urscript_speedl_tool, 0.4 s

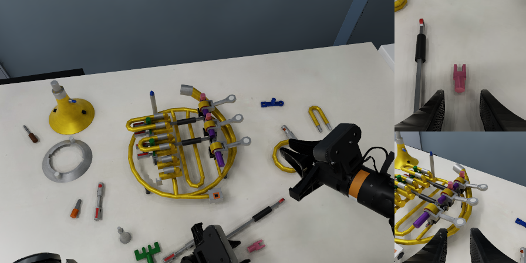R 179 532 312, -60 40 69, 75 -2 67, 21. L 87 703 159, 78 52 36, 41 0 -91, 33. Camera 736, 0 83 55, 100 0 0

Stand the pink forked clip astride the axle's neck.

speedl(in_tool([0.001, 0.000, 0.000, -0.01, 0.01, 0.01]), a=5) # right
rq_move(201) # right
speedl(in_tool([0.000, 0.001, -0.001, 0.00, 0.00, 0.00]), a=5) # left
rq_move(169) # left
